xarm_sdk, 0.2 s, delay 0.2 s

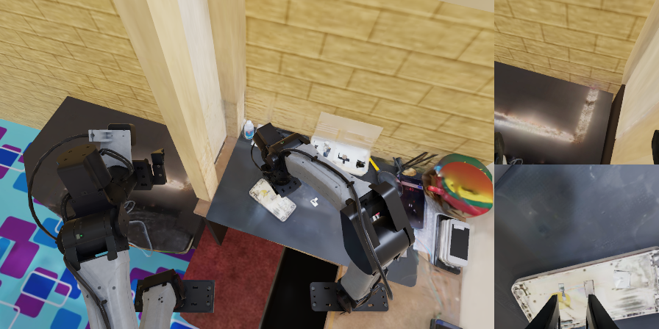R 294 -51 55, 6 0 -100, -83 -55 -5, 20. L 274 271 299, 83 -1 -55, 0 -100 1, 98. Camera -12 33 868, 42 1 -91, 0 -100 -1
right.set_servo_cartesian([294.5, -51.4, 54.6, -177.4, -1.8, -56.5])
right.set_gripper_position(169)
left.set_servo_cartesian([274.1, 271.2, 299.4, 178.5, -56.4, 1.3])
left.set_gripper_position(850)

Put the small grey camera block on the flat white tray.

right.set_servo_cartesian([291.5, -120.5, 72.1, -175.8, -6.0, -68.5])
right.set_gripper_position(176)
left.set_servo_cartesian([274.1, 271.2, 299.5, 178.5, -56.5, 1.2])
